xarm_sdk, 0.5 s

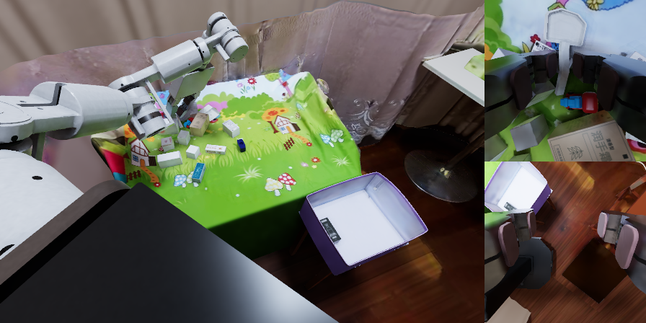R 381 -405 396, 27 2 -96, 0 -100 -3, 101. L 522 715 35, -22 46 -86, 96 -6 -27, 35. Base. Head 34 53. Camera 51 36 710, 50 35 -79, 57 -82 0
right.set_servo_cartesian([380.9, -404.7, 395.9, -178.5, -15.9, -0.5])
right.set_gripper_position(850)
left.set_servo_cartesian([521.6, 714.7, 35.1, -162.4, -25.1, 78.8])
left.set_gripper_position(295)
base.move(0.0, 0.0, 0.0)
head.move(34.4, 52.6)

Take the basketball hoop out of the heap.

left.set_servo_cartesian([519.2, 717.9, 29.9, -162.5, -25.1, 78.8])
left.set_gripper_position(188)
